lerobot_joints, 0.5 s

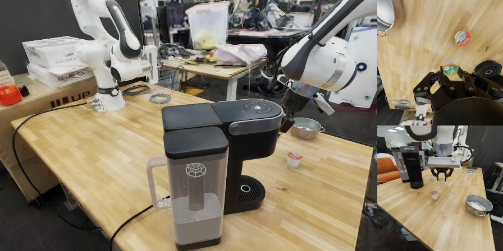R joints 1 26 -7 -124 46 157 -86, 597 -63 110, 24 20 -95, -61 79 1, 49. Camera 263 595 529, 69 -52 -50, -62 -79 -3
{"j1.pos": 0.7, "j2.pos": 26.3, "j3.pos": -7.3, "j4.pos": -124.3, "j5.pos": 46.3, "j6.pos": 157.4, "j7.pos": -86.3, "grip.pos": 56}

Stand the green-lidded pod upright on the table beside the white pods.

{"j1.pos": -2.0, "j2.pos": 32.9, "j3.pos": -2.9, "j4.pos": -122.7, "j5.pos": 52.7, "j6.pos": 162.7, "j7.pos": -92.7, "grip.pos": 10}
